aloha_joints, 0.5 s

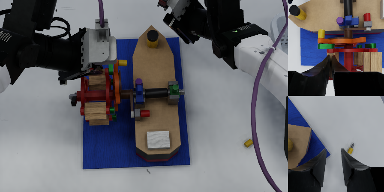R joints 20 117 83 0 -23 -35, 506 -69 96, 57 62 -53, 81 -50 29, 29. L joints -19 92 78 -44 41 59, 331 95 183, 16 -76 -64, -98 -6 -17, 5. Camera 4 4 860, 37 0 -93, 2 -100 1
[-0.338, 1.601, 1.362, -0.775, 0.716, 1.038, 0.06, 0.353, 2.048, 1.442, -0.005, -0.400, -0.618, 0.35]

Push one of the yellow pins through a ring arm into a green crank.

[-0.368, 1.519, 1.270, -0.819, 0.740, 0.974, 0.39, 0.299, 2.214, 1.686, -0.205, -0.243, -0.353, 0.35]
